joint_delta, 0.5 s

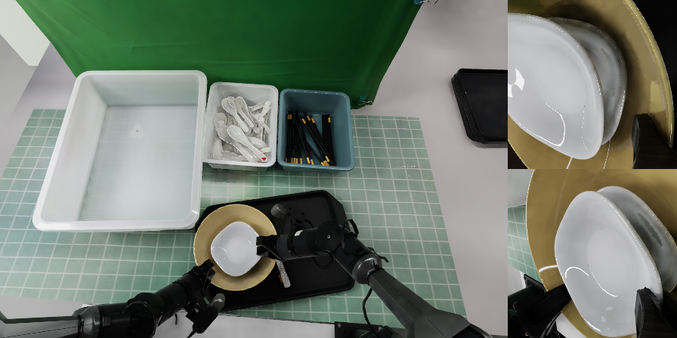R joints 29 84 -43 54 43 -5, 197 -46 101, -2 62 -79, -4 -79 -62, 6. L joints -74 69 -22 52 27 13, 135 86 70, 44 -35 -83, -62 54 -56, 6. Camera 63 -19 845, 44 1 -90, 6 -100 2

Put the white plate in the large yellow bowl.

R516504507523465477494 L500500500500500500494
